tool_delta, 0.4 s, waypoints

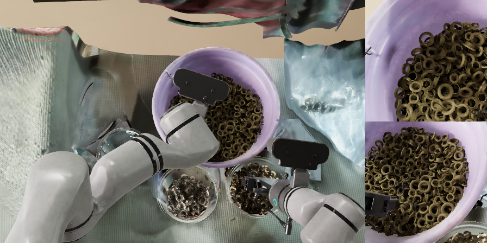R 151 987 184, -19 91 36, 97 22 -4, 22. L 31 1005 284, 8 96 25, 94 1 -34, 30. Camera 1063, 0 95 30, 100 0 0

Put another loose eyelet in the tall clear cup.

R500502500500500500499 L501501501499500500479
